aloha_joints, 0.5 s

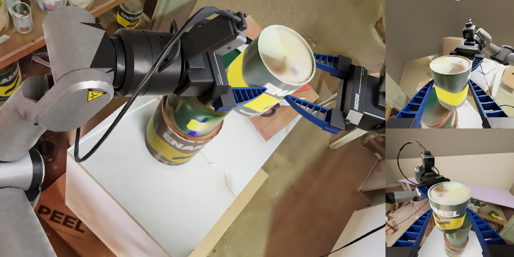R joints -75 -67 27 -83 39 -63 42, 447 -42 490, 14 98 -16, 99 -14 0, 85. L joints -60 52 4 -108 -84 -68 -79, 437 46 497, 41 -90 -15, -91 -41 -2, 83. Camera 89 239 938, 42 -23 -88, 15 -94 31
[-1.042, 0.908, 0.075, -1.888, -1.460, -1.180, -1.387, 0.82, -1.308, -1.172, 0.474, -1.442, 0.676, -1.107, 0.729, 0.83]

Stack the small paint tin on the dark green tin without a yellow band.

[-1.035, 0.875, 0.100, -1.788, -1.402, -1.194, -1.259, 0.78, -1.359, -1.081, 0.500, -1.374, 0.697, -1.083, 0.702, 0.78]
